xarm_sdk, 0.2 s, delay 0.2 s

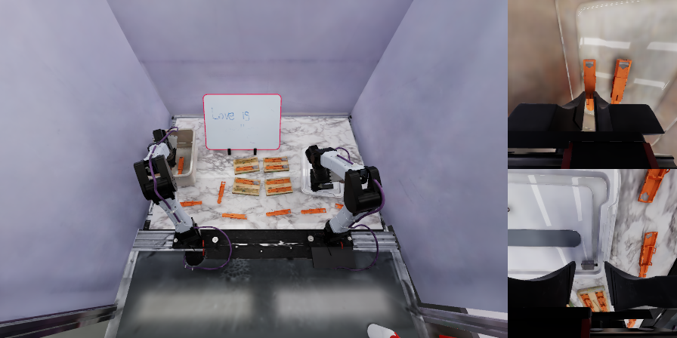R 259 -274 41, -5 -36 -93, -99 11 1, 62. L 378 488 45, 34 28 -90, 7 -96 -28, 18. Camera -169 40 957, 49 0 -87, -1 -100 0
right.set_servo_cartesian([259.5, -274.1, 40.6, 179.4, -21.4, -95.8])
right.set_gripper_position(610)
left.set_servo_cartesian([378.4, 487.8, 45.3, -162.8, -20.4, -2.2])
left.set_gripper_position(178)

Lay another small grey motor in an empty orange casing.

right.set_servo_cartesian([261.4, -271.4, 41.9, 178.9, -20.9, -94.3])
right.set_gripper_position(602)
left.set_servo_cartesian([379.7, 487.8, 47.0, -162.8, -20.4, -2.1])
left.set_gripper_position(301)
